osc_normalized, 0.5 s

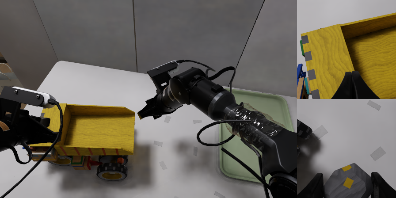R 367 50 159, 32 32 -89, 70 -71 0, 44. L 207 300 238, 70 -2 -72, -4 -100 -1, 0. Camera -20 -9 693, 61 14 -78, 22 -97 0

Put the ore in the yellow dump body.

[-0.299, 0.331, 0.101, 0.028, -0.029, 0.246, 1.00, 0.000, 0.002, 0.000, 0.000, 0.000, 0.000, 1.00]
